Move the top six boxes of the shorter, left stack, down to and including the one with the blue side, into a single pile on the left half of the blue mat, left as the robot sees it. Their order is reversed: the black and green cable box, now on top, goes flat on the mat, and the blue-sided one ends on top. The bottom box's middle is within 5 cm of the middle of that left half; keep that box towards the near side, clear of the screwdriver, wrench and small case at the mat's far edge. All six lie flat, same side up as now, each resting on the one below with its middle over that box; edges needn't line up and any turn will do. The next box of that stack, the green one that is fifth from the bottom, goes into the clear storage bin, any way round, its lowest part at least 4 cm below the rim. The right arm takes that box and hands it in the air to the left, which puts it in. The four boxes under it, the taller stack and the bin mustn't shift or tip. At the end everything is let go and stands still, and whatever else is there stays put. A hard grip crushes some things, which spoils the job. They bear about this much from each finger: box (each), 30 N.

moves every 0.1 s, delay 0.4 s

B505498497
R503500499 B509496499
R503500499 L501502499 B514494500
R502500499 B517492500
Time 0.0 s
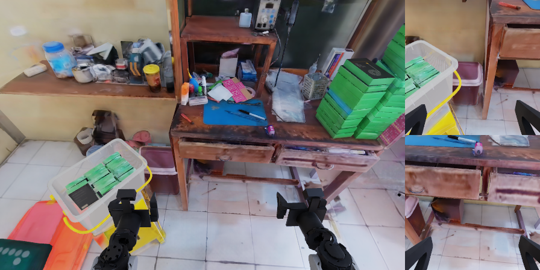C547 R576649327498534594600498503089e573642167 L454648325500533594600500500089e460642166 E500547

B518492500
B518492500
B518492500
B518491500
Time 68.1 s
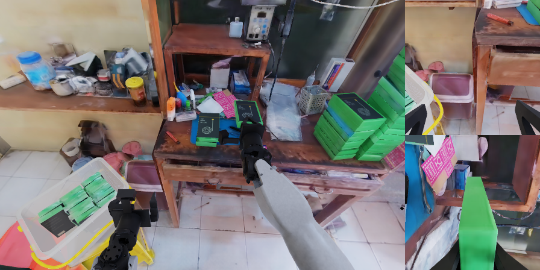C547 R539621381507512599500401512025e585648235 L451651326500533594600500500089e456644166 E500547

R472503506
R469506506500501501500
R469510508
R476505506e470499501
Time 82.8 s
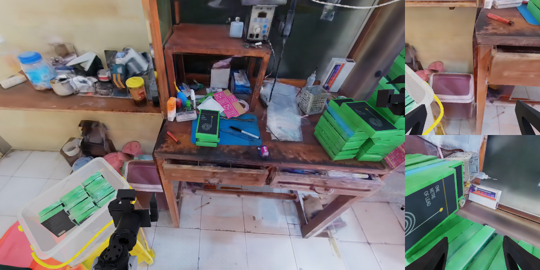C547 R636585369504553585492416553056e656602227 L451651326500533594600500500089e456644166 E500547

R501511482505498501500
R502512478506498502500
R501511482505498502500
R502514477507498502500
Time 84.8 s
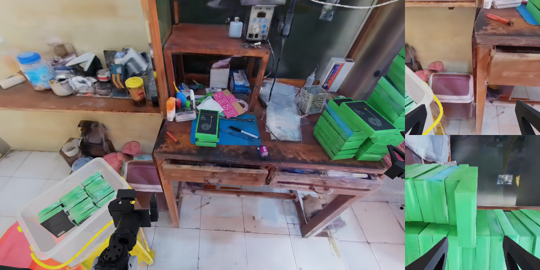C547 R641607346488504599499400504056e629630187 L451651326500533594600500500089e456644166 E500547

R501503500
hold
hold
hold
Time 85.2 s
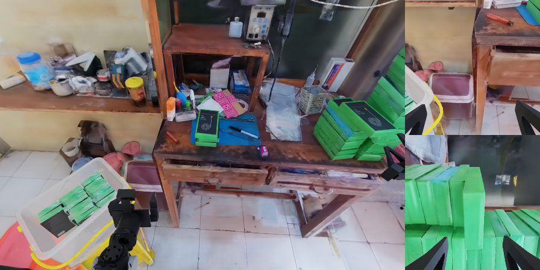C547 R641610346487501599500400501056e627632187 L451651326500533594600500500089e456644166 E500547

R498499505
R497499510
R496498518501499500500
R497498522
R497496525501499499500
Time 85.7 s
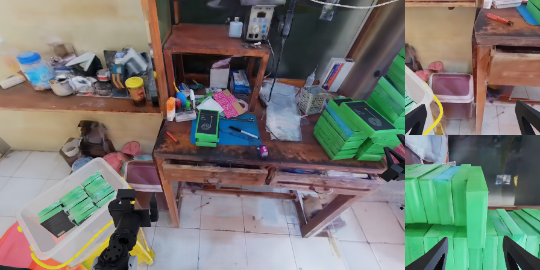C547 R641610347487501599500400501056e627632188 L451651326500533594600500500089e456644166 E500547

R497494525501498499500
R498495520
R500495515
R500497508500500500495
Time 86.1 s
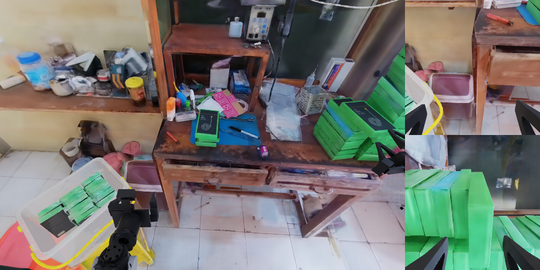C547 R638611353485500599501400500056e628633194 L451651326500533594600500500089e456644166 E500547

R500500504500500500495
R501500501500500500491
R501500500500500500491
R500500500500500500491
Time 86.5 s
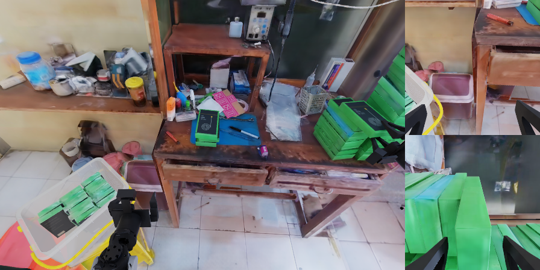C547 R637609360484499599500400499055e629633201 L451651326500533594600500500089e456644166 E500547

R501500500499500500491
R500500500500500500491
R500500500500500500491
R500501500500500500491
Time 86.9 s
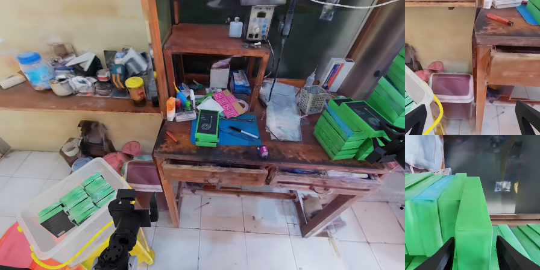C547 R637609361484499599500400499042e629633201 L451651326500533594600500500089e456644166 E500547

R500501500500500500491
R500501500500500500491
R500501500500500500495
R500500500500500500495
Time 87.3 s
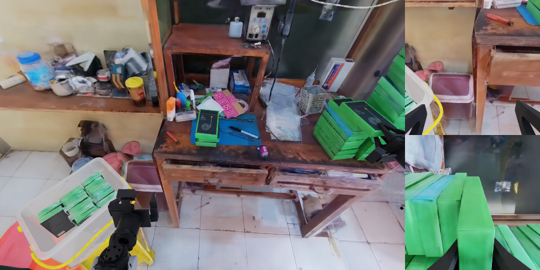C547 R637609361484499599500400499027e629633201 L451651326500533594600500500089e456644166 E500547

R500495499500500500495
R500489497500500500505
R492488496
R484489495
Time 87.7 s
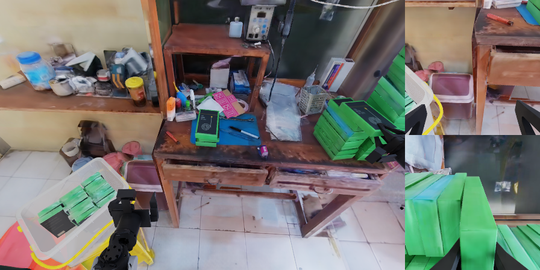C547 R637609361484499599500400499025e629633201 L451651326500533594600500500089e456644166 E500547

R471491494
R465496494
R466500495
R467500495e494504495
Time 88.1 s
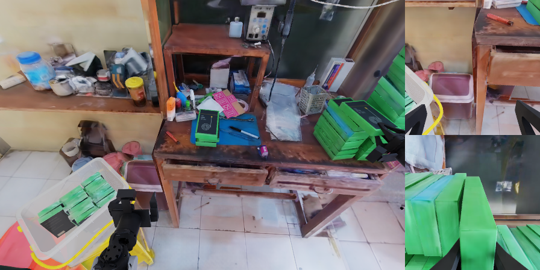C547 R636607360484501599500400500025e629633201 L451651326500533594600500500089e456644166 E500547

R466498496e494504497
R463496497500501500500
R462497501
R461499504500501500500
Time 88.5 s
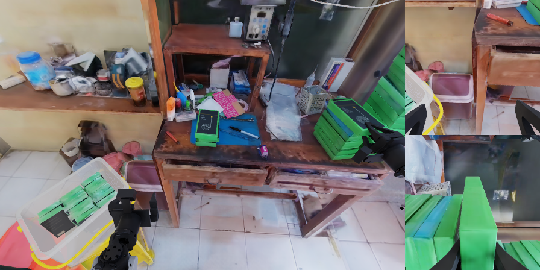C547 R623606359484500599501400500025e626635199 L451651326500533594600500500089e456644166 E500547

R464497506501502500500
R466495509501503500500
R466497511500503500500
R466497513500503500500
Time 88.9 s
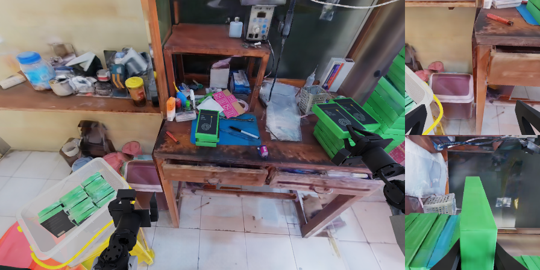C547 R609608358485503599500400503025e623637199 L451651326500533594600500500089e456644166 E500547

R480494508
R480494508501502501500
R475497510500503500500
R465499513500503500500
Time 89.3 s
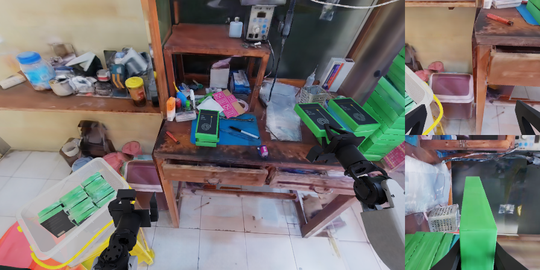C547 R595610362489505599499400505025e617640204 L451651326500533594600500500089e456644166 E500547

R477496509
R482496509500503501500e491503515
R478498511500504500500e489504519
R466498514500503500500
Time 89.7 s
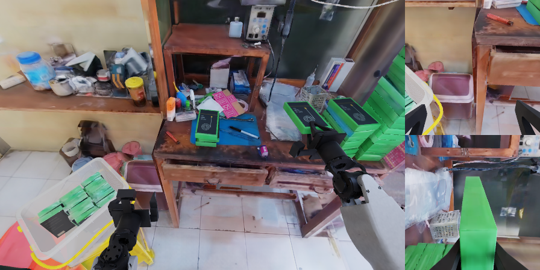C547 R585611365492506600499400506025e612643210 L451651326500533594600500500089e456644166 E500547

R464499514500502501500
R467499514500503501500
R468498514500504500500
R480497509
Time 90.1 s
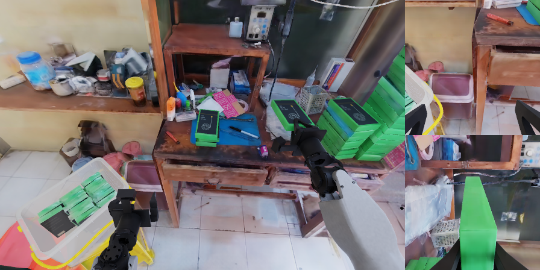C547 R574612369496507600500400507025e607645216 L451651326500533594600500500089e456644166 E500547

R479496510500502501500
R476499512500503500500
R468499514500503500500
R461500514499502501500
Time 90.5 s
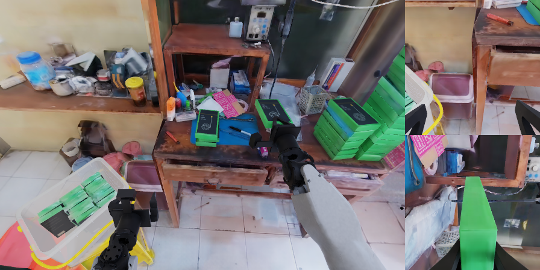C547 R560614373499509600500400509025e597648224 L451651326500533594600500500089e456644166 E500547

R466499514499504501500
R467497515500504500500
R480496510
R479498509501502501500
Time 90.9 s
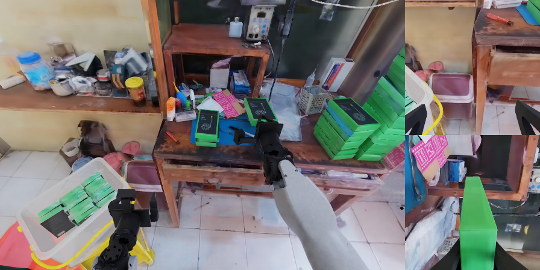C547 R549616378503511599500401511025e589649230 L451651326500533594600500500089e456644166 E500547

R474502511500503500500
R466501513499503500500
R473497508
R478498507
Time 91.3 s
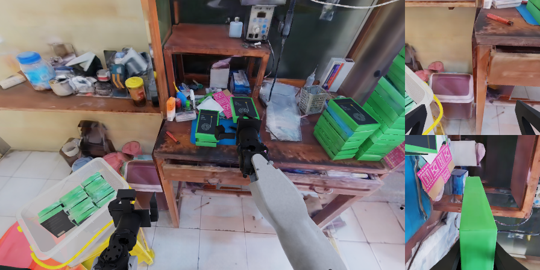C547 R537617382506513599500401513025e579649237 L451651326500533594600500500089e456644166 E500547

R476501508501502500500
R470505509e464498506
R474502505500501501500e469499501
R477502502
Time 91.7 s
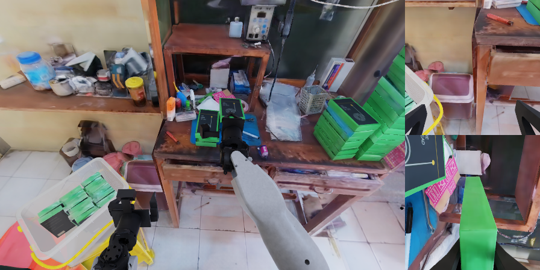C547 R526619385508515599501401515025e570648242 L451651326500533594600500500089e456644166 E500547

R482502502
R485504503
R487503502
R488499502
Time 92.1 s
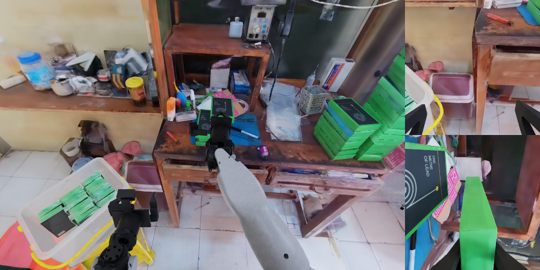C547 R517621388510515598501401515025e561648243 L451651326500533594600500500089e456644166 E500547

R490498501
R495496501
R496497502
R495497502
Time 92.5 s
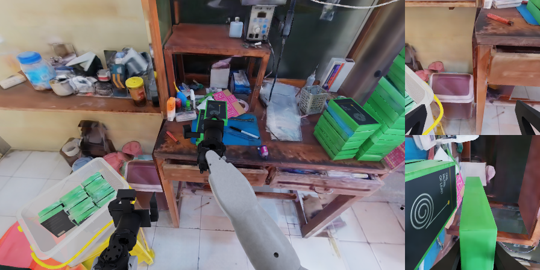C547 R512626389512516598501401516025e557647244 L451651326500533594600500500089e456644166 E500547

R492498501
R492498501
R494497501
R498496501
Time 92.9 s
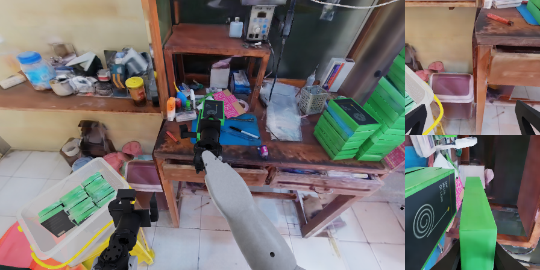C547 R509625389511515598502401515025e555647244 L451651326500533594600500500089e456644166 E500547

R500495501
R500495501
R500495501
R500496500
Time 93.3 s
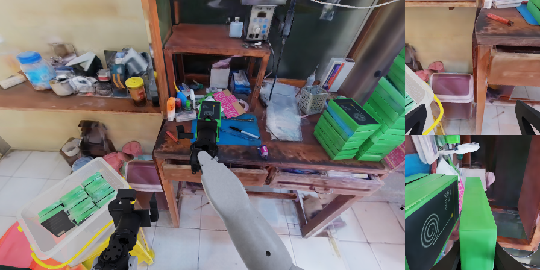C547 R507626389511515598502401515025e553647244 L451651326500533594600500500089e456644166 E500547

hold
hold
hold
R500503499
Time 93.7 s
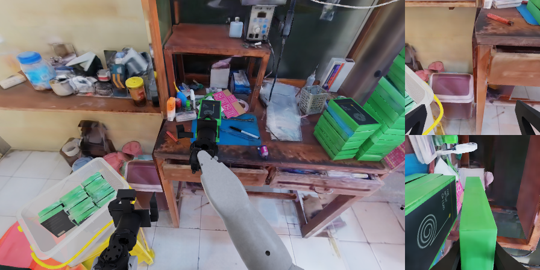C547 R507625389511515598502401515025e553647244 L451651326500533594600500500089e456644166 E500547

R499507498501500500500
R498511496
R497514495
R497515495500500500500
R497513495
R498505498493500501518
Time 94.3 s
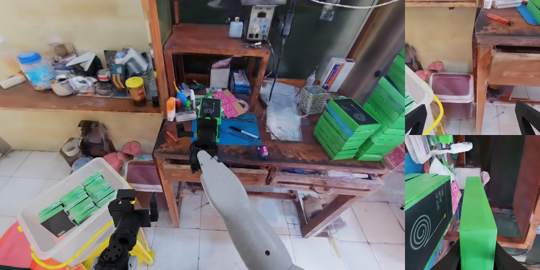C547 R507624389512512599501401512025e553647244 L451651326500533594600500500089e456644166 E500547

R499498502487500502518
R500492503487500502526
R499489504489500503516
R499496498490500502508
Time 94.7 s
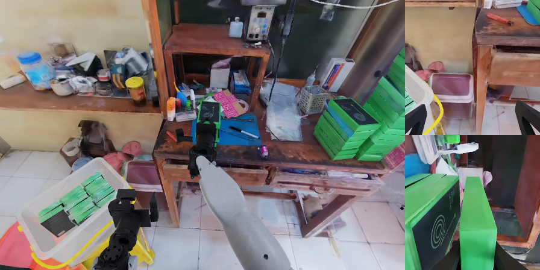C547 R506630388512513598501401513028e553647243 L451651326500533594600500500089e456644166 E500547

R499503494491500501500
R498502487495499501500
R497501482
R498501479
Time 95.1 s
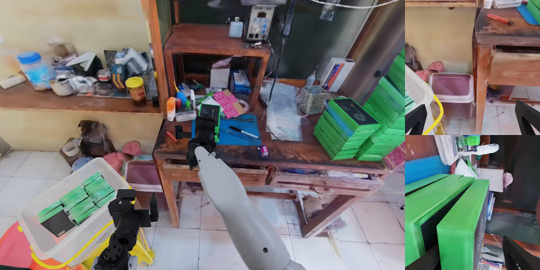C547 R505630388512532594503405532056e552646247 L451651326500533594600500500089e456644166 E500547

R498505478
R510498482
R521488487
R530484493498500499500
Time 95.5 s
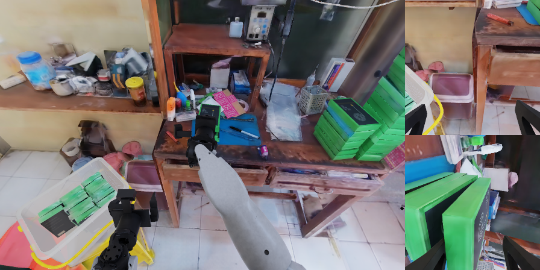C547 R505628383511537592505407536057e552646246 L451651326500533594600500500089e456644166 E500547

R536485497497500499500
R535485499497500499500e515500502
R534487503495500498500e514498507
R533492506493500498500
